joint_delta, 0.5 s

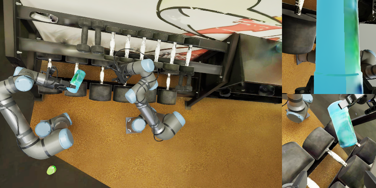R joints -49 -75 -78 -85 120 -87, 342 -92 667, 2 70 -72, 69 51 52, 88. L joints -66 -70 -87 -165 43 53, 260 136 581, -17 -90 -40, 5 -41 91, 68. Camera 8 -8 1757, 18 -26 -95, -4 -97 26

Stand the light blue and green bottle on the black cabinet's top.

L251337681515423312460
